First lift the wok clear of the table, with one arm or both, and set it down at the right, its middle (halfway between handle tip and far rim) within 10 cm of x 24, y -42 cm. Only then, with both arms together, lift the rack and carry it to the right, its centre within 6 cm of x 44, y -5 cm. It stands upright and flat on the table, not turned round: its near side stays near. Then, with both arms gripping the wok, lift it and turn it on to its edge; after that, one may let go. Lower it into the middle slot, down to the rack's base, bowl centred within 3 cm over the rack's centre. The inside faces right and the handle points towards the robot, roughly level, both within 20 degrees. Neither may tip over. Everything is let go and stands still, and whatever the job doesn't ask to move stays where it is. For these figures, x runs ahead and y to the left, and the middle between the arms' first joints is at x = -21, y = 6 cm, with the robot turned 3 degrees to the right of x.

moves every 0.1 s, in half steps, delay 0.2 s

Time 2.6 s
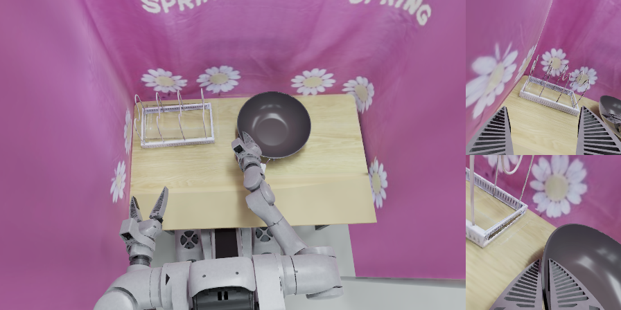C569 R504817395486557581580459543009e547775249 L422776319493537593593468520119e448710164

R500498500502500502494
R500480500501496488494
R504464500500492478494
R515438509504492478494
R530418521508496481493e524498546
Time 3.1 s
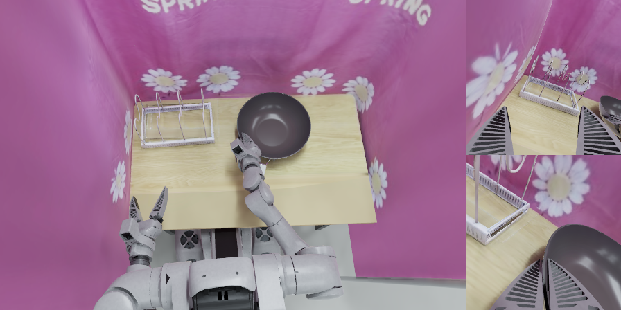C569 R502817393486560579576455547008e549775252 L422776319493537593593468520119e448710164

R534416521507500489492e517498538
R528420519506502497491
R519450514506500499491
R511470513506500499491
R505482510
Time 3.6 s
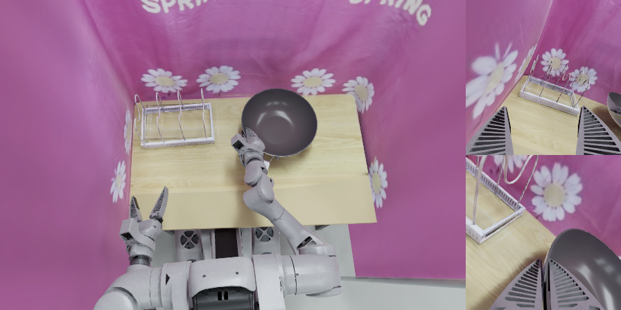C569 R507804394489560579571449549010e554775260 L422776319493537593593468520119e448710164

R505480512
R505482510
R505482510
R507486511
R505488508
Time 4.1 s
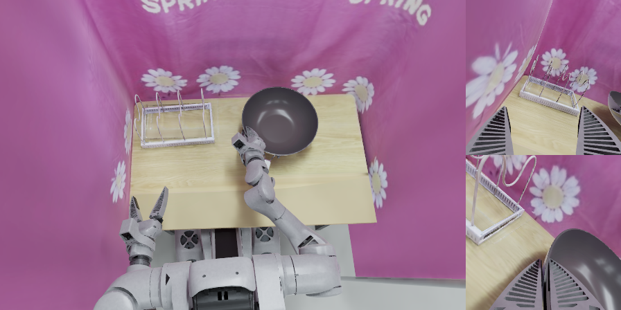C569 R507803395489560579570448549010e554775260 L422776319493537593593468520119e448710164

R504492504
R500496502
hold
hold
hold
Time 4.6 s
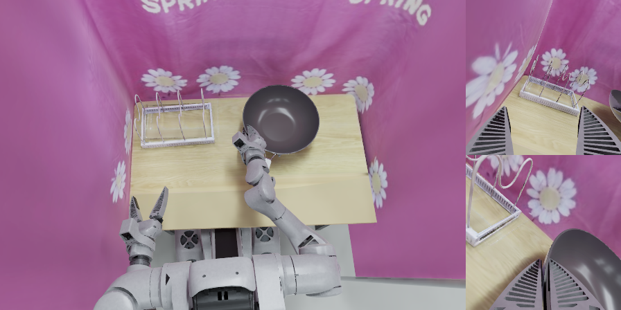C569 R508801395489559580571447548010e555775261 L422776319493537593593468520119e448710164

hold
R543504508500510498491
R585508517500518498491
R622512523498526498491
R631518522496526498491
R635520520496528498491
R633524518496528498491e480502498
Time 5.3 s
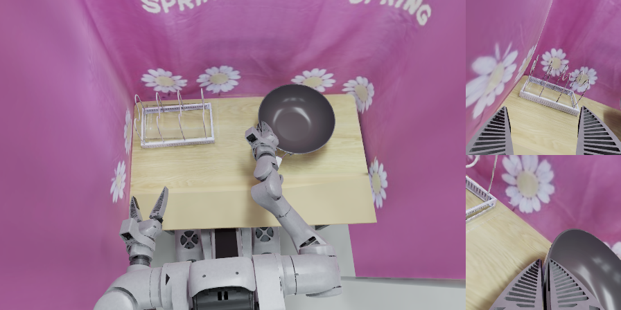C569 R531801401504558582576446535010e554775260 L422776319493537593593468520119e448710164

R611534516496522500491e474502494
R589540514498518500491
R544560506498508500491
R518572500
R495566493
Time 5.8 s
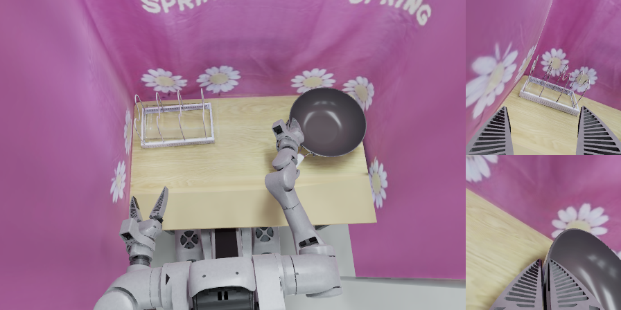C569 R558807406520558579580444520010e551775260 L422776319493537593593468520119e448710164

R493548493e473500486
R496522498e478500494
R494512495
R496508496498500502540
R498506496498502502540
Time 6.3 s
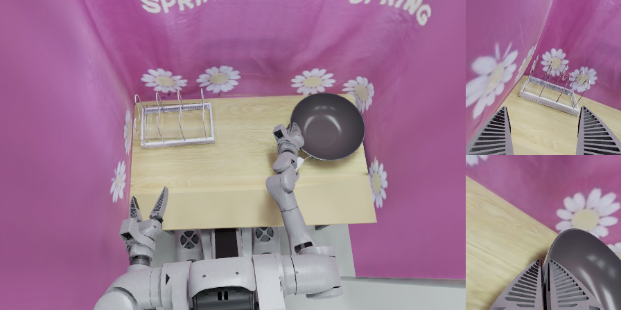C569 R559817406520558579581444520010e546775257 L422776319493537593593468520119e448710164

R496510496498500502530
R493516491496500504507
R493514493
R495512493
R496508496
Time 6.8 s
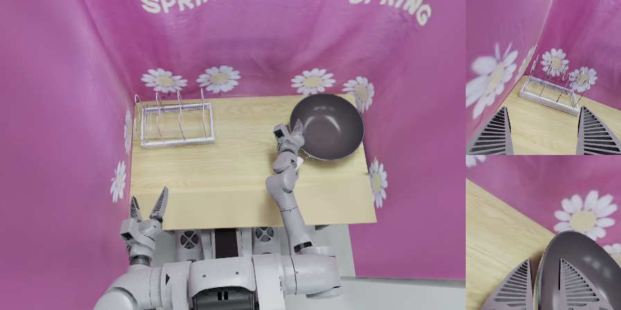C569 R560816407521558579580444520049e546775257 L422776319493537593593468520119e448710164

R496506498
R498504498
hold
hold
hold
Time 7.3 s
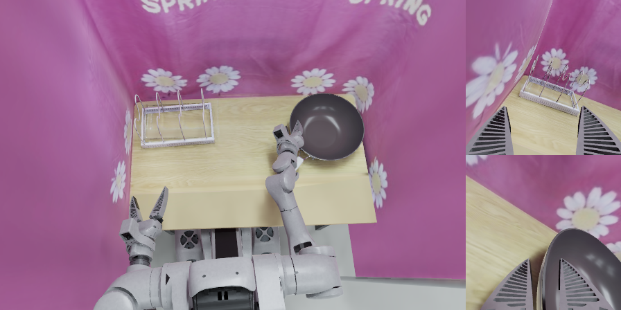C569 R559817406521558578581445520049e546775257 L422776319493537593593468520119e448711165

hold
R486464499503490512500 L500502520500502504460
R474428500504480524500 L498502540499502506460
R468408497508478527500 L500500566501504510460e434594520
R453412492508476529500 L499498580503504512475e417614535
R414440478506478527500 L508496589505508514485
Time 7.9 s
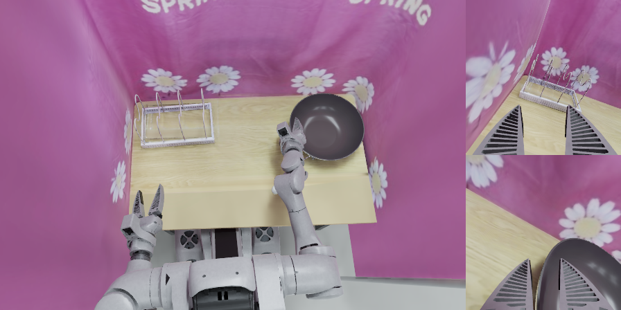C569 R554806406503559581586457528049e550775255 L421778325491538592594472521066e444721168

R386464470506480523500 L506500591503508514500
R365482464506480523500 L502500593503506514500
R363484464506480523500e452500454 L500496592503504512500
R363484462506482525500 L500498590503504512500
R367482462506482525500 L500498590503506514500e453580596
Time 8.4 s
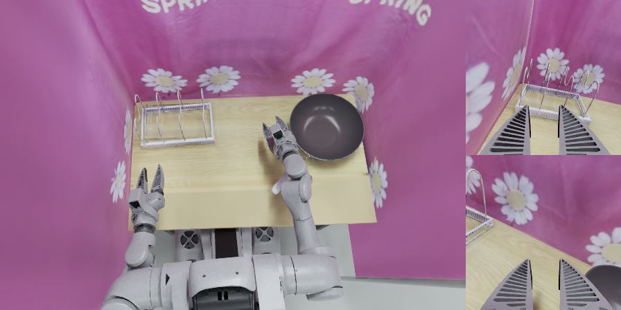C569 R525796399475552581587475543049e548775249 L422779347491536593597483516049e430748183

R365482462504482524500 L500500590503506514500e453570600
R369482464504482522500 L500498590503506514500
R368482466506482523500 L497498584501504514500
R371486465506484523500 L497498580501504514500
R392488470504486520500 L498498564501502510500
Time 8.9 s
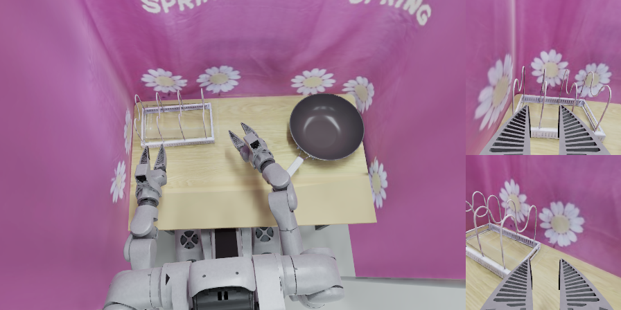C569 R490791389451541577582491557049e538774241 L422781368492534593599494511049e421765205

R416490477503490516500 L496498548501502508500
R457494488501496508500 L496498524
R488498497 L499498508
hold
hold
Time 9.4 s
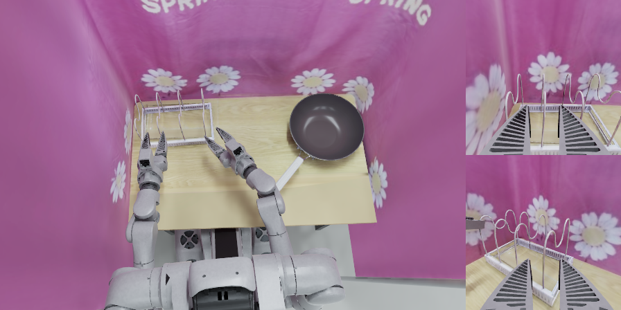C569 R473790384441534573578500563049e533772236 L421781377491533594600499510049e418769217

hold
hold
hold
hold
R487506515 L497512530
R475514532 L495522558
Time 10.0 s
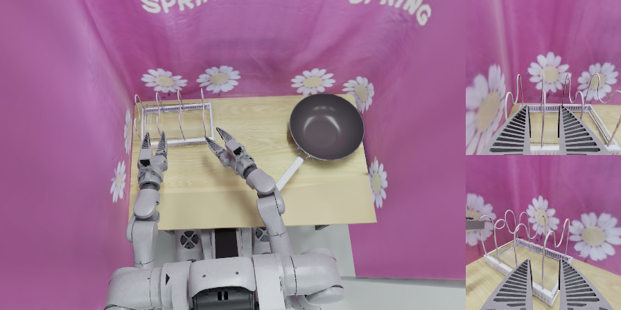C569 R473789384441534574578499562049e533772237 L421781377491533594600500510049e418770219

R466514545 L493522578
R463514553 L492518586
R466510549502500500486 L493516578502500500486
R470508542502500500486 L494512568502500500486
R475506534502500500494 L495510556502500500493
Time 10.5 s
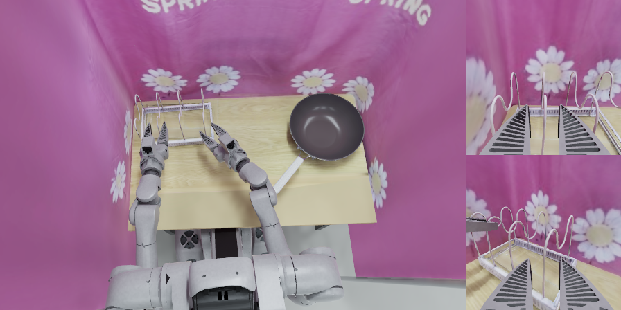C569 R466795392442534573578500562045e530773244 L420788392491535593600500510046e417773231

R477504528 L496506548
R486498517502500500466 L498500528502500500466
R495494508502500500466e509504511 L499496512502500500466
R498494504500498500486e511504507 L502496504502500500486
R500496504 L502496502502500500495
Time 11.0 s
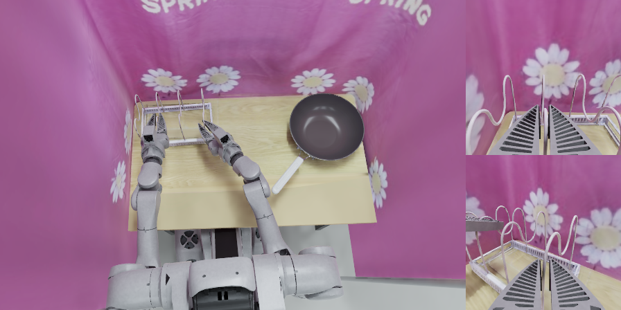C569 R461797399442534574578500562004e527772250 L419791403491534594600500510005e416773242

R500496502 L502496502502500500495
R502496502 L500498500500500500495
R508464497 L506466497
R515432493 L513434491
R521420494 L517416493
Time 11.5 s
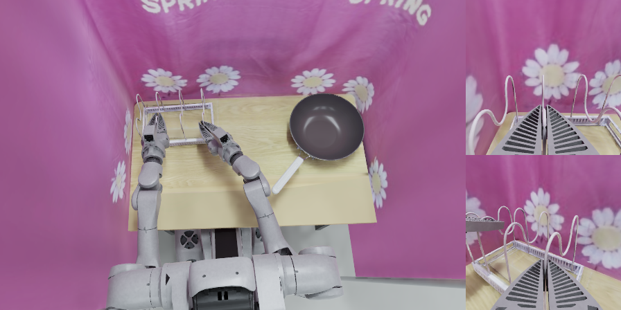C569 R461795398441534573578500563004e528773251 L420790403491535593600501510005e416773243

R521426494 L519418494
R512458499 L510448497
R506486503 L504474502
L502492502
L502492502
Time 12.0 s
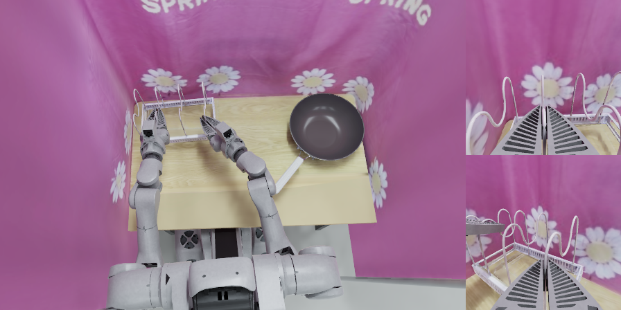C569 R464781397440534573578500563004e528773253 L422777401491534593600501510005e417774246

L502492502
L500492502
L500494500
L500494500
hold
hold
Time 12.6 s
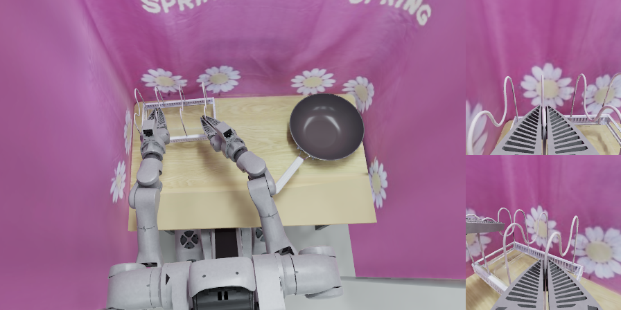C569 R464781397441534573578500563004e529773253 L423776401491534594600501509005e418774246

hold
hold
R538500503 L536500503
R574500508 L572502504
R603504511502502500497 L602502507502498498495
R614504510 L610506508
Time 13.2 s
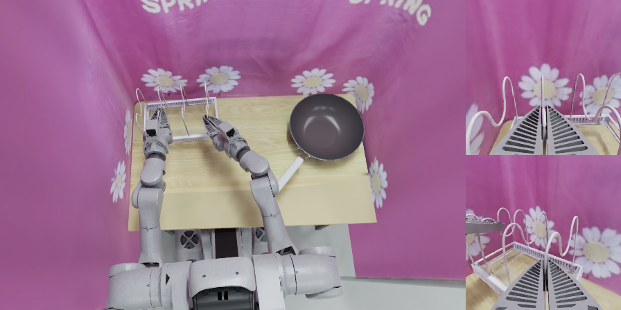C569 R471781398441534573578500563004e532774253 L430775402491534594600500510005e422774248

R616504508 L616506508
R614502508 L614506508500496500495
R616500510 L616504508
R616504510 L616504508
R610508510 L610508510500498500495
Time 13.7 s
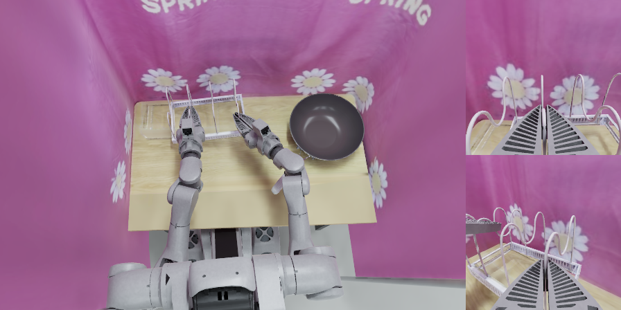C569 R502782401442533574578499562004e544775255 L460776403489533594599500512006e436774253

R608512509502500500497 L608512509502496500495
R572532504 L572534502e514494519
R536554497 L540552498e485500511
R513556485 L513560491
R506550478 L508552483
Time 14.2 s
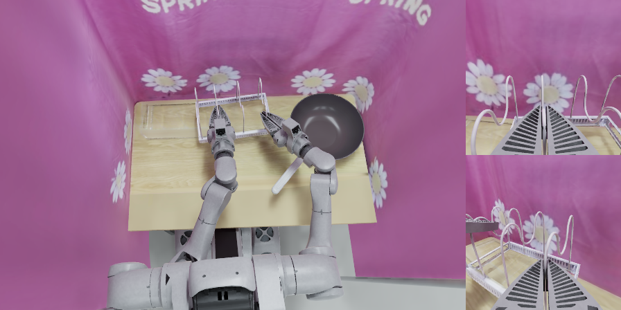C569 R524788403442533575578498562004e553775256 L481782404487532594599499515006e446773256

R502536478 L502542478
R502528480 L502534478
R503512488 L503520486e484502499
R503504494 L503514494e485502507
R502498498502500500525 L502506500498502502523
